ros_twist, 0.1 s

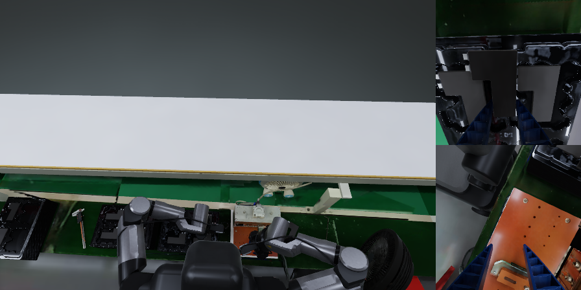R 187 -206 174, -11 23 -97, 90 43 -1, 42. L 267 58 97, 1 0 -100, -100 2 -1, 31. Camera 80 -49 1374, 49 3 -87, 6 -100 -1

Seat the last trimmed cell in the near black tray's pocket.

right_twist: {linear: {x: 0.000, y: 0.000, z: 0.000}, angular: {x: 0.00, y: 0.00, z: 0.00}}
right_gripper: {position: 0.044}
left_twist: {linear: {x: 0.009, y: -0.009, z: 0.007}, angular: {x: -0.05, y: -0.01, z: 0.01}}
left_gripper: {position: 0.017}
